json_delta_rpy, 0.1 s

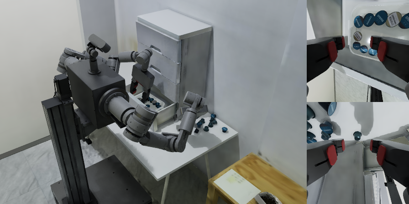R 579 -89 69, 29 60 -75, -90 44 0, 106. L 461 306 85, 2 31 -95, 14 -94 -31, 106. Camera -550 -1267 1316, 49 67 -56, 81 -59 0

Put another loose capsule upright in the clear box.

{"right": {"position": {"x": 2.2, "y": 2.4, "z": -6.1}}, "left": {"position": {"x": 0.5, "y": -1.5, "z": -2.2}, "rotation": {"roll": 0.1, "pitch": -0.1, "yaw": 0.1}}}
